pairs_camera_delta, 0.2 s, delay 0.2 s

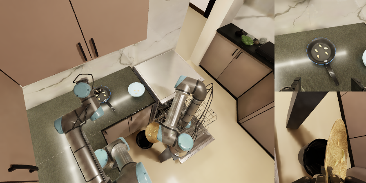R 262 395 1551, -35 73 59, -85 2 -53, 5. L -306 16 961, -13 8 99, 95 -27 15, 88. Camera 1960, 0 -53 -85

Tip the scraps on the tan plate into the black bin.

R: position x=-14 y=+26 z=+46 rotation rx=+3.2 ry=+12.5 rz=-7.7 grip=-5
